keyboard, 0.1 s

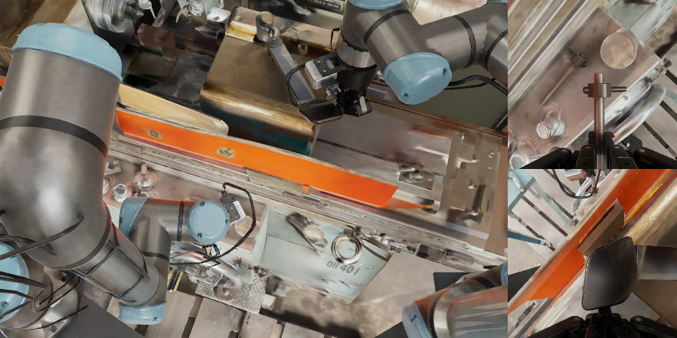R 176 809 519, 0 100 0, -40 0 92, 0. L -115 1125 376, -15 96 25, 44 29 -85, 11. Camera 1315, 1 90 43, 100 -1 0

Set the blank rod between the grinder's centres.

L> x11
